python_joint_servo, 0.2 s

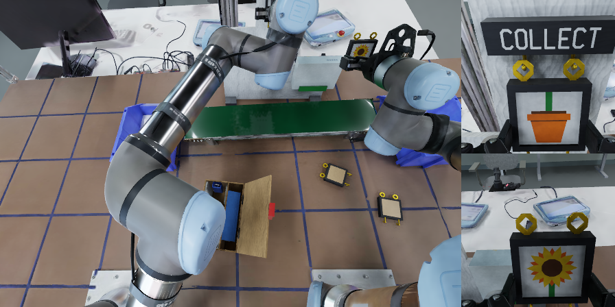R joints 73 -79 113 -183 -78 -8, 709 -389 325, 84 -3 -53, -4 -100 0, 72. L joints -120 -144 -34 -38 113 -14, 850 -149 387, 84 -3 -55, -4 -100 -1, 72. Camera 183 -26 814, 41 5 -91, -1 -100 -6
right.servo_j([1.282, -1.373, 1.970, -3.186, -1.363, -0.136])
right.gripper.move(0.072)
left.servo_j([-2.099, -2.520, -0.591, -0.659, 1.978, -0.250])
left.gripper.move(0.072)

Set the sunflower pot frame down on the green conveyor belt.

right.gripper.move(0.060)
left.servo_j([-2.106, -2.483, -0.650, -0.629, 1.987, -0.251])
left.gripper.move(0.060)
